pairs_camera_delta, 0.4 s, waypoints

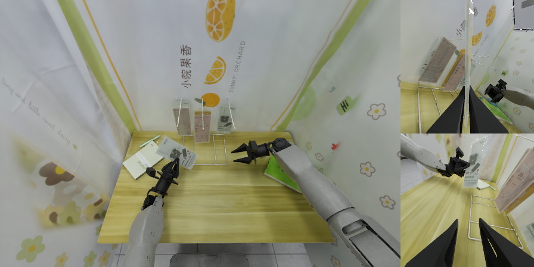R 167 111 789, -95 24 19, -13 -88 45, 41. L -106 121 738, 47 -87 16, 62 19 -76, 7. Base. Head 0 53. Camera 828, 0 -61 -79

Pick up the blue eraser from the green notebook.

R: position x=+47 y=-9 z=+38 rotation rx=+5.9 ry=+9.7 rz=-7.8 grip=+1 | L: position x=-35 y=-3 z=+20 rotation rx=-9.6 ry=+3.5 rz=-24.3 grip=-7
